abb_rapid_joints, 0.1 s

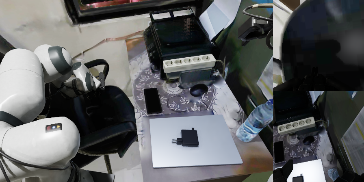R joints 8 -64 5 -162 -1 127 13, 351 -236 407, 50 1 -87, -1 -100 -2, 89. L joints 27 81 -11 -78 5 169 94, 656 493 -247, 22 -8 -97, -93 -31 -19, 0. Camera -101 -4 712, 64 18 -75, 17 -98 -9
T_ROB_R: MoveAbsJ [8.3,-63.5,5.0,-161.5,-0.8,127.4,12.6], vmax, fine, tool0;
T_ROB_R: g_MoveTo 89.2;
T_ROB_L: MoveAbsJ [27.4,80.9,-10.7,-78.3,4.7,168.9,93.9], vmax, fine, tool0;
T_ROB_L: g_MoveTo 0.4;

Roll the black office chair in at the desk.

T_ROB_L: MoveAbsJ [24.5,83.5,-12.7,-77.7,3.6,168.6,91.2], vmax, fine, tool0;
T_ROB_L: g_MoveTo 0.0;
